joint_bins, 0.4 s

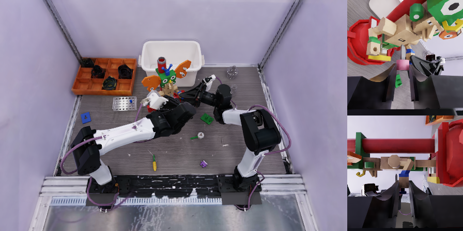R joints 15 102 47 55 -50 89, 366 -43 213, 42 91 1, 1 1 -100, 18. L joints -63 94 76 -27 -63 -89, 314 -3 240, 94 12 -33, 33 -62 71, 24. Camera -171 7 968, 49 -1 -87, -1 -100 0

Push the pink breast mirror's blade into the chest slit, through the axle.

128 128 128 128 128 128 0 133 125 123 136 133 135 27
